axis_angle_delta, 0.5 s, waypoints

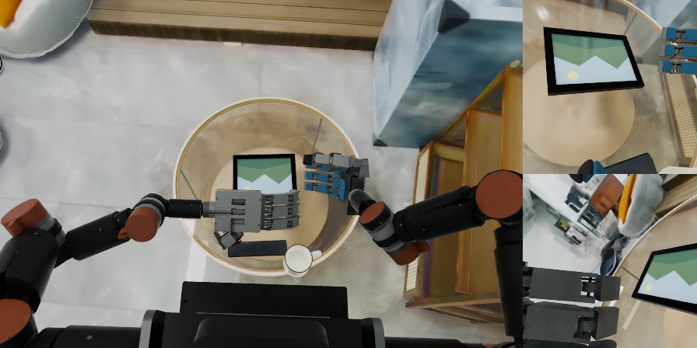R 489 -108 202, 11 99 2, -1 -1 100, 138, tips -101 -34 149, -161 -196 130, -132 -215 128, -105 -236 123. L 359 28 136, 41 -3 -91, 44 -87 23, 118, tips -104 43 145, -143 183 138, -112 197 138, -82 212 136. Camera 57 -5 1236, 37 2 -93, 3 -100 -1

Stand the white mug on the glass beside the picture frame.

right position: 0.0 0.0 0.0; rotation: -0.46 -0.46 -0.75 0.1; gripper: 14.2; thumb: 0.0 -0.1 0.0; index: 0.0 0.0 0.0; middle: 0.0 0.0 0.0; ring: 0.0 0.0 0.0
left position: -7.0 -8.4 0.2; rotation: 0.07 -0.74 -0.67 43.3; gripper: 11.9; thumb: 0.1 -0.1 0.0; middle: 0.0 -0.1 0.0; ring: 0.0 -0.1 0.0
